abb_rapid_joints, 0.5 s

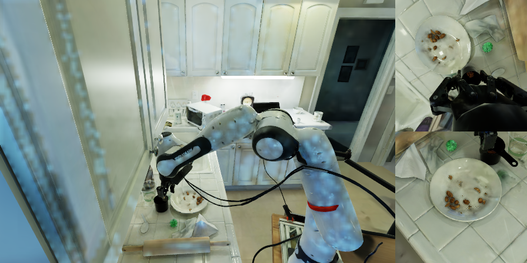R joints -1 26 -9 -103 6 129 -3, 644 -103 99, 0 -1 -100, 18 98 -1, 63. Camera 286 568 792, 27 -87 -41, -96 -29 0
MoveAbsJ [-1.3,26.5,-8.6,-102.8,5.6,129.4,-2.5], vmax, fine, tool0;
g_MoveTo 62.5;

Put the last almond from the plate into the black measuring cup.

MoveAbsJ [-0.4,10.3,-9.5,-119.8,3.4,130.4,-2.8], vmax, fine, tool0;
g_MoveTo 87.6;
